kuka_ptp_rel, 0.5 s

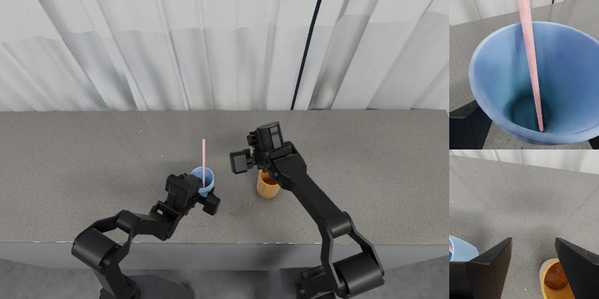R joints 16 90 59 -21 -3 6, 391 -131 212, 59 22 -78, 23 -97 -10, 45. L joints -32 106 29 43 0 0, 347 42 90, 71 -43 -56, -51 -86 0, 70. Camera -22 -39 999, 48 0 -88, -4 -100 -2

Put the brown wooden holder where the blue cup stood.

R: PTP_REL {A1 -9.93, A2 -5.44, A3 -13.02, A4 4.55, A5 2.09, A6 -5.09}
R: GRIP(45.8)
L: GRIP(63.5)
